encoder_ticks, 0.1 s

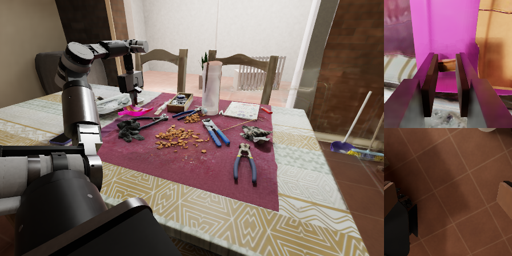R joints 105 60 -66 -114 -26 -78 -148, 333 -530 157, 29 4 -96, 1 -100 -4, 74. L joints -67 32 93 -48 -131 90 100, 480 980 34, 1 0 -100, -89 -45 -1, 13. Torso joints 271. Base. Head 50 28. Camera 105 38 387, 57 68 -46, 77 -64 0
3248,2731,1296,746,1749,1164,369,74,1285,2410,3111,1502,559,3067,3182,13,271,0,0,2048,2617,2365

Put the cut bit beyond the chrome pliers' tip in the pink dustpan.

3248,2731,1296,746,1749,1164,369,74,1273,2404,3147,1470,548,3035,3177,11,271,0,0,2048,2616,2365
